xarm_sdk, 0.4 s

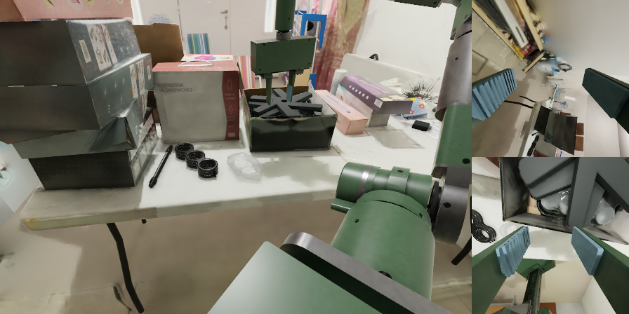R 405 -602 183, -1 -5 -100, -59 -81 5, 55. L 336 476 264, 94 1 -35, 35 2 94, 86. Base. Head -52 34. Camera 112 -43 402, 52 -64 -56, -78 -63 -1
right.set_servo_cartesian([405.0, -602.3, 182.7, 177.4, -1.2, -36.0])
right.set_gripper_position(539)
left.set_servo_cartesian([336.4, 476.4, 264.3, 110.3, 1.1, 90.9])
left.set_gripper_position(847)
base.move(0.0, 0.0, 0.0)
head.move(-51.5, 34.4)

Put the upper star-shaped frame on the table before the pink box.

right.set_servo_cartesian([412.5, -674.1, 189.1, 176.4, -1.5, -40.6])
right.set_gripper_position(535)
left.set_servo_cartesian([336.5, 476.6, 264.3, 110.3, 1.1, 91.0])
head.move(-51.4, 34.4)
